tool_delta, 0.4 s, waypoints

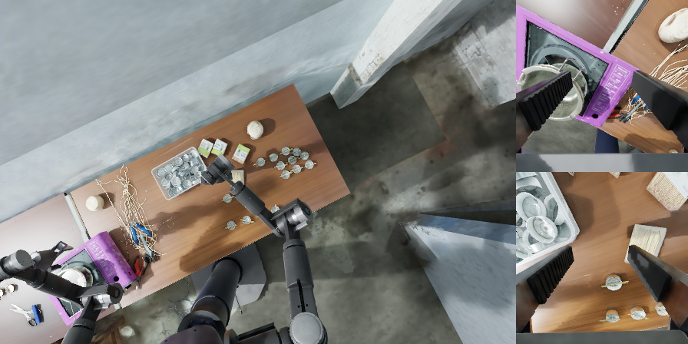R -185 1359 70, -4 100 4, 99 4 14, 71. L -775 1228 -250, -3 100 -5, 48 6 87, 74. Camera 1431, 0 100 7, 100 0 0

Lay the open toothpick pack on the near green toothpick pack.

R493589515496495516501 L502499498
